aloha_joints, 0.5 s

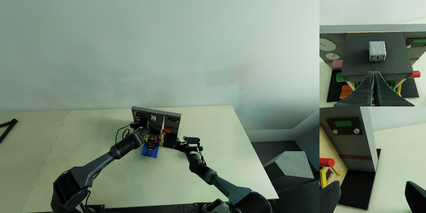R joints 27 78 -27 54 -23 -29, 342 -214 168, 87 6 -48, -2 -99 -16, 85. L joints -46 102 -85 37 37 -52, 398 -2 263, 75 -24 -62, -30 -96 1, 2. Camera -54 -41 936, 66 -3 -75, -3 -100 1
[-0.801, 1.773, -1.476, 0.651, 0.649, -0.902, 0.02, 0.472, 1.358, -0.464, 0.938, -0.404, -0.512, 0.85]

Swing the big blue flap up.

[-0.776, 1.634, -1.189, 0.381, 0.392, -0.633, 0.00, 0.393, 1.309, -0.427, 1.220, -0.318, -0.836, 0.86]
